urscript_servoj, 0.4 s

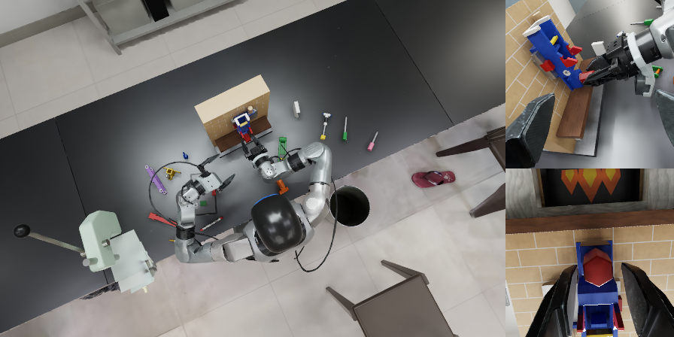R joints -78 -47 97 -27 -97 26 79, 350 -49 122, 96 8 -25, -7 100 6, 36. L joints -25 62 3 -27 -42 20 -54, 270 69 197, 32 -92 -21, -89 -21 -41, 81. Camera 17 69 1189, 20 -8 -98, -41 -91 -1
servoj([-1.3558, -0.8221, 1.6949, -0.4649, -1.6894, 0.4621, 1.3765]) # right
rq_move(144) # right
servoj([-0.4333, 1.0869, 0.0558, -0.4746, -0.7359, 0.3426, -0.9512]) # left
rq_move(3) # left

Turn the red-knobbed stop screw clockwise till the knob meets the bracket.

servoj([-1.3971, -0.8090, 1.7193, -0.4602, -1.6693, 0.3684, 1.4246]) # right
rq_move(183) # right
rq_move(1) # left
